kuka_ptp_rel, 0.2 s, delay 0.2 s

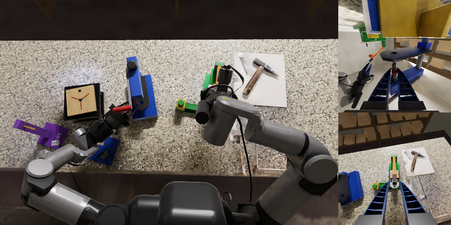R joints -120 -65 71 -106 -84 94 -9, 470 -142 289, 63 -12 -76, -19 -98 0, 31. L joints 100 131 63 -103 -110 55 76, 466 201 141, 67 -74 0, 74 67 -6, 15. Camera 147 1 1083, 28 5 -96, 2 -100 -4

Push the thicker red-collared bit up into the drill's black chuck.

R: GRIP(32.1)
L: PTP_REL {A1 0.09, A2 -0.14, A3 0.17, A4 -0.09, A5 -0.02, A6 -0.06, A7 -0.12}
L: GRIP(0.0)
